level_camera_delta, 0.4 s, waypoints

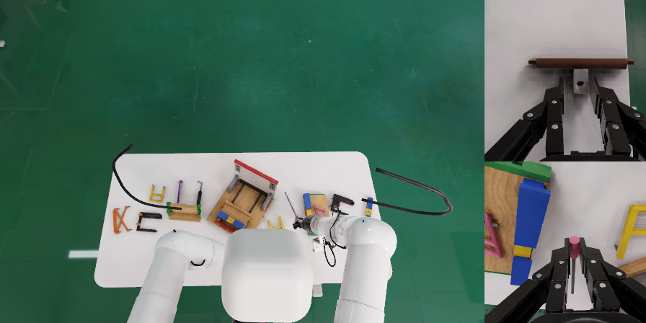R 256 1346 445, -13 92 37, -94 0 -34, 11. L 241 1372 261, 64 76 6, 6 3 -100, 28. Camera 1393, 1 88 47, 100 -1 0

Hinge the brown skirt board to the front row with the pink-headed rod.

R499500500501500499489 L503502498500500500472
